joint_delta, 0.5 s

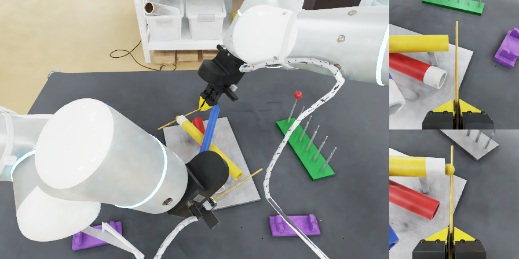R joints 17 -67 2 67 -17 29 -92, 734 -11 60, -15 47 -87, 83 54 15, 3. L joints -11 -44 6 115 65 69 -8, 441 -7 63, 26 -39 -88, -84 -55 0, 4. Camera 183 23 592, 66 -1 -75, -2 -100 -1

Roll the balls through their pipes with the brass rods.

R502512500515500503503497 L500501500500500501501496
